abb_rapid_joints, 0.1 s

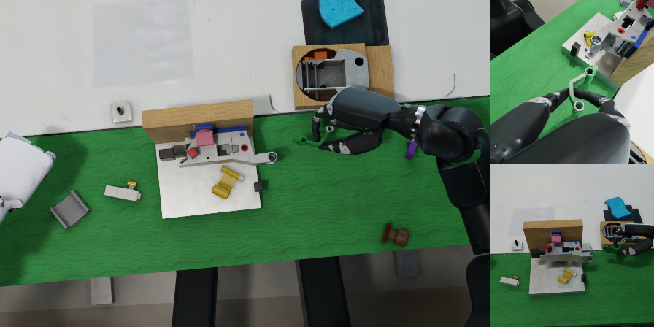R joints -48 -32 27 33 6 -20 51, 480 -106 96, -39 63 -68, 76 63 15, 3, tips 7 102 169, 9 127 182, -6 94 121, -25 98 124, -43 98 120. L joints -44 74 -42 -11 26 -6 -28, 449 338 124, 3 6 -100, 81 -58 -1, 12, tips 4 120 162, 5 158 166, 14 113 108, 34 116 106, 51 119 104. Camera 306 23 1218, 13 -1 -99, -5 -100 0
T_ROB_R: MoveAbsJ [-48.2,-32.3,27.2,33.3,5.9,-20.4,50.6], vmax, fine, tool0;
T_ROB_R: g_MoveTo 2.8;
T_ROB_R: Set_thumb [6.7,102.3,169.3];
T_ROB_R: Set_index [8.7,126.7,181.7];
T_ROB_R: Set_middle [-6.4,94.3,120.6];
T_ROB_R: Set_ring [-24.6,97.7,123.7];
T_ROB_R: Set_little [-42.9,98.4,120.0];
T_ROB_L: MoveAbsJ [-43.7,74.4,-42.1,-10.6,26.1,-5.6,-28.2], vmax, fine, tool0;
T_ROB_L: g_MoveTo 11.6;
T_ROB_L: Set_thumb [4.5,120.1,161.5];
T_ROB_L: Set_index [5.2,157.9,166.5];
T_ROB_L: Set_middle [13.9,112.7,108.3];
T_ROB_L: Set_ring [34.5,115.7,106.2];
T_ROB_L: Set_little [51.2,119.4,104.3];

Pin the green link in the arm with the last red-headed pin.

T_ROB_R: MoveAbsJ [-50.4,-28.2,27.9,38.3,6.4,-22.4,51.2], vmax, fine, tool0;
T_ROB_R: g_MoveTo 0.0;
T_ROB_R: Set_thumb [6.8,101.8,169.6];
T_ROB_R: Set_index [8.7,126.8,181.7];
T_ROB_R: Set_little [-42.9,98.4,119.9];
T_ROB_L: g_MoveTo 0.0;
T_ROB_L: Set_thumb [4.5,119.9,161.6];
